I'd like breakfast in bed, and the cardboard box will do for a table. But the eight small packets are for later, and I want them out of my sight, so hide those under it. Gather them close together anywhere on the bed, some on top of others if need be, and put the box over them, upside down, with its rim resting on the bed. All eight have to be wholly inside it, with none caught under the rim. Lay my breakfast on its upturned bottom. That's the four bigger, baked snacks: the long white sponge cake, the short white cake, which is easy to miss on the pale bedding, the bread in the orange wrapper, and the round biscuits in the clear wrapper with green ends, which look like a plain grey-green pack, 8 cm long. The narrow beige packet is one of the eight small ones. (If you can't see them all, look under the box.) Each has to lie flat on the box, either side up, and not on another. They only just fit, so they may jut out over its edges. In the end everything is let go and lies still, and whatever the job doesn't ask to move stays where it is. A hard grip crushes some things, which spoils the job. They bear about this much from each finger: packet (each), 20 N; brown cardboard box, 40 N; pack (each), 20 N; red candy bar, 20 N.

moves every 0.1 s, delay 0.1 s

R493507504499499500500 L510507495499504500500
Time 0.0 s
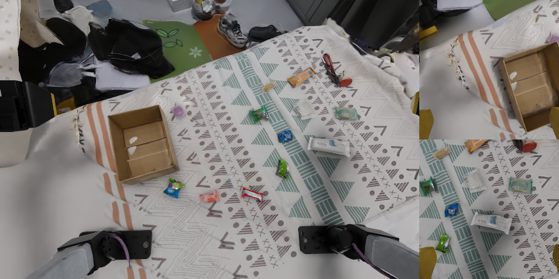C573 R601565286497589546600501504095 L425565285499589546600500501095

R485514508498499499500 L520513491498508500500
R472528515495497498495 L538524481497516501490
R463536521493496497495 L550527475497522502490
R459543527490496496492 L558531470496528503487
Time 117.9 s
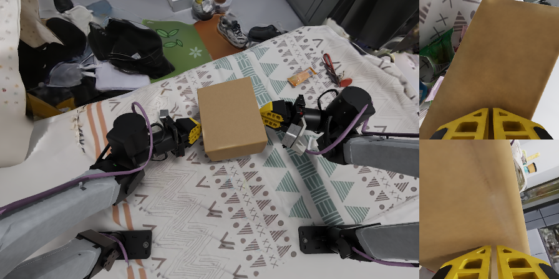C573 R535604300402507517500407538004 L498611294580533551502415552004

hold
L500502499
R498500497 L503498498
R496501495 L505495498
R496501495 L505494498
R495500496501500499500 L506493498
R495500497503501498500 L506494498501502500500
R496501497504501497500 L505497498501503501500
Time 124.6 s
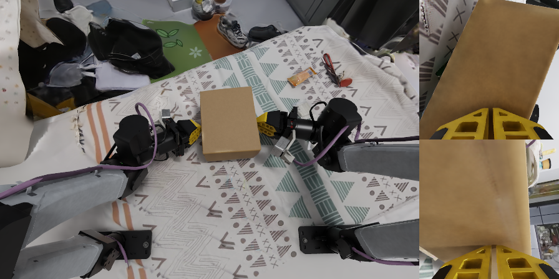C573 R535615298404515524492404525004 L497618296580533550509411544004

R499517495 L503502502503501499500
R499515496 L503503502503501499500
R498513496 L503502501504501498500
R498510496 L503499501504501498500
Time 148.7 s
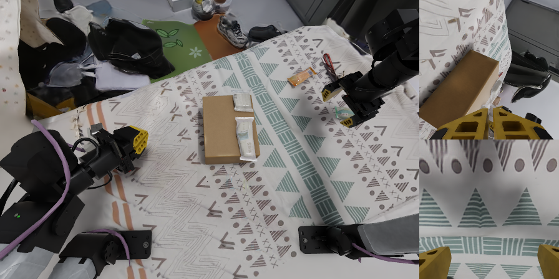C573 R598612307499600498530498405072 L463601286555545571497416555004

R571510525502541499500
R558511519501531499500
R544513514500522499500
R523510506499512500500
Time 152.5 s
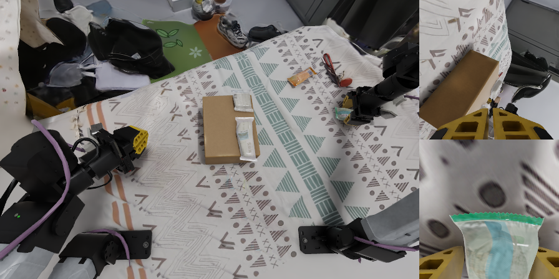C573 R623638314500600499484499401048 L463601286555545571497416555004

R499497500500499500495
R499497500500499500495
R499497500500499500508
R499485500
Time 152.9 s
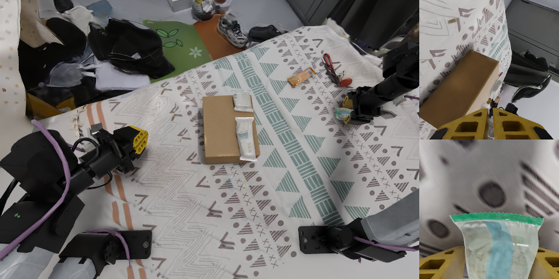C573 R623638314500600499484499401047 L463601286555545571497416555004

R500472501
R500450502
R501432503
R497419499502497500500
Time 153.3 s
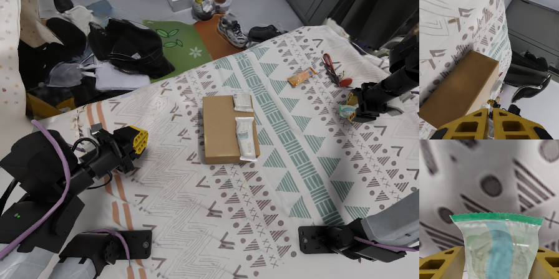C573 R623628316500600499484499401047 L463601286555545571497416555004

R492416493500494500500
R470431482497486501500
R450447474495479501500
R429472468494470501500
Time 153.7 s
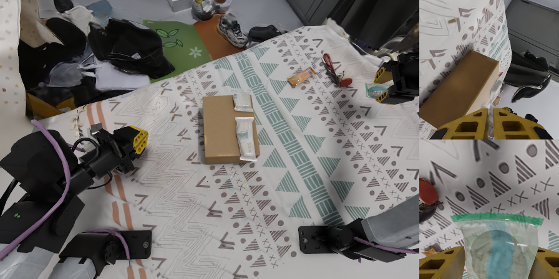C573 R619603315501600504492504400047 L463601286555545571497416555004

R421486470496465500500
R422497471497462500500
R426501477499461500500
R428502481501460500500
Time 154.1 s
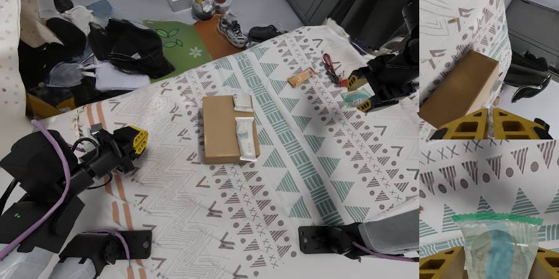C573 R592599305499600499530499405047 L463601286555545571497416555004

R428502484503460500500
R426501485504459501500
R426500485504458501500
R426501485504458501500
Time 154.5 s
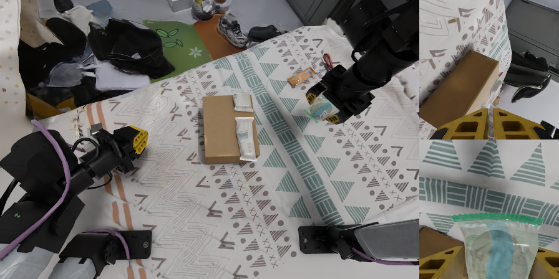C573 R567599298499600499568500426047 L463601286555545571497416555004

R426501484503458501500
R425501484503460501500
R424501486503461501500
R423505487501463500500
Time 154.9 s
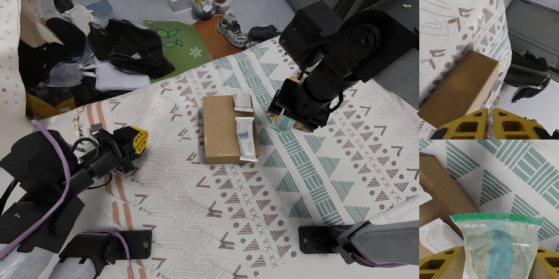C573 R542597290497600503592504462047 L463601286555545571497416555004

R424509485500465499500
R427512485500469499500
R430514483499473499500
R449521488499482498500
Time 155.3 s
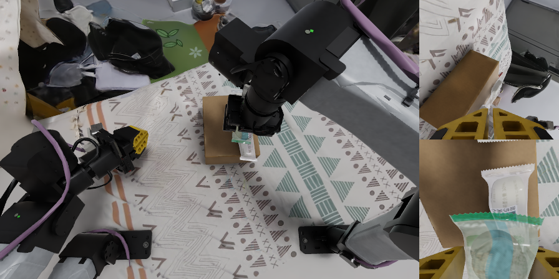C573 R517598284495600503600505495047 L463601286555545571497416555004

R467527493499490498500
R487525497499496498500
R493518503
R494513505
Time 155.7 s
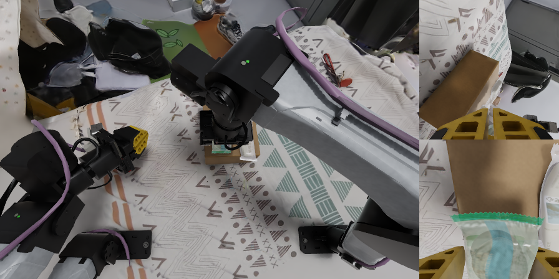C573 R510603281497600501600503503047 L463601286555545571497416555004

R494509506
R494509505
R495509504
R496509504
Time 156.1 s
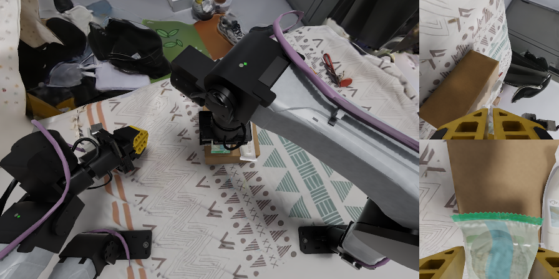C573 R509603281495600502600504503047 L463601286555545571497416555004

R497509503
R499508502
R500505500
hold
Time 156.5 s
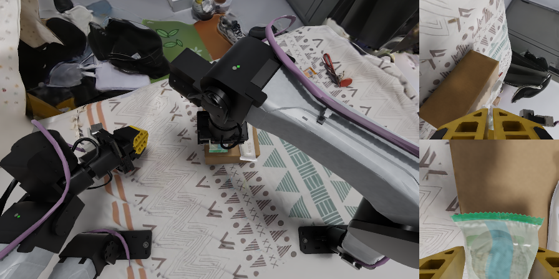C573 R508605282496600502600504504047 L463601286555545571497416555004

hold
R501498500
R501498500
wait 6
R500503500498500498500
R499507500497500496500
R498516500497500497500
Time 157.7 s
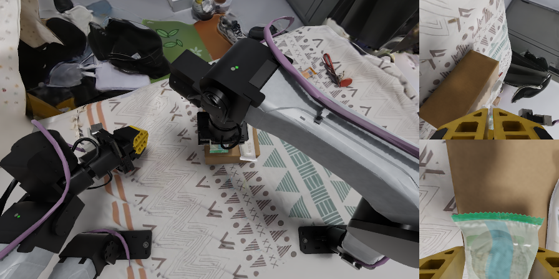C573 R508606282498600500600502504047 L463601286555545571497416555004

R498525500498500498500
R499526499
R497522501
R495511503
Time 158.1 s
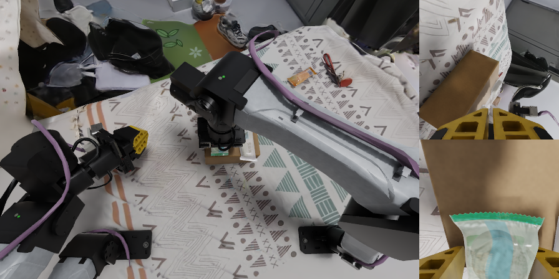C573 R510614281502600497600498504047 L463601286555545571497416555004

R494503504502500503500
R495500503502500502514
R496500503501500502510
R496498503501500502505
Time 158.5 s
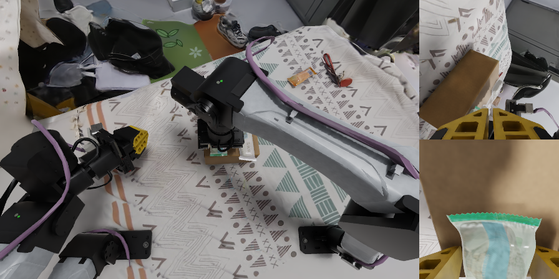C573 R509614282502600498600499504058 L463601286555545571497416555004

R496495502
R497485501
R498475502
R515469514501505502500
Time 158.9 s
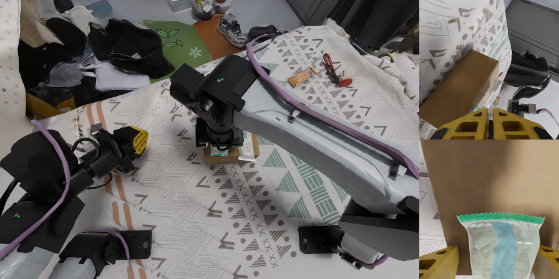C573 R508610283499600500600501504058 L463601286555545571497416555004

R534472525500510501500
R555485538499518500500
R566487548501525502500
R567488550505528505500
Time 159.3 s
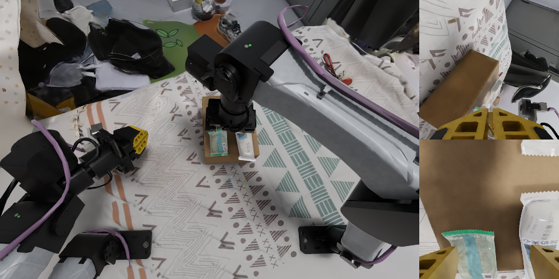C573 R521607294500600500599500488058 L463601286555545571497416555004

R563490550507529507500
R557491552510529508500
R556493555511530508500
R556494555512530508505
